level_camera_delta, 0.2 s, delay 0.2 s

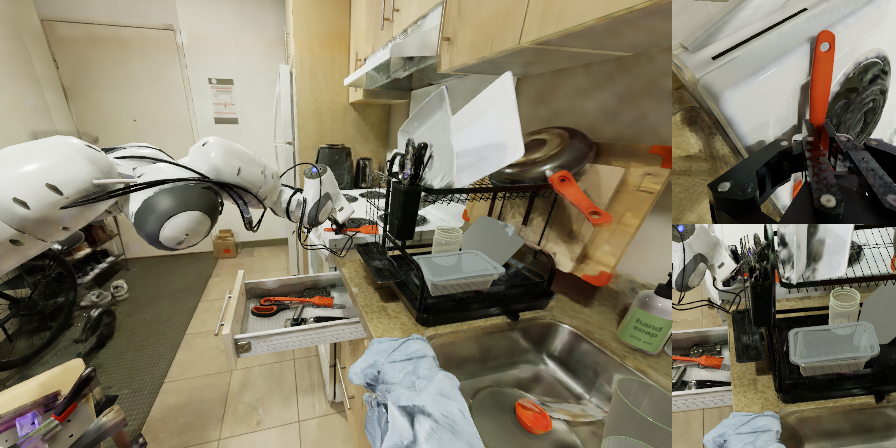R 35 372 922, 27 76 60, 6 -63 77, 10. Camera 432, 0 35 93, 100 -1 0

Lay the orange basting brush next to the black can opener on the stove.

R501492506502498500490
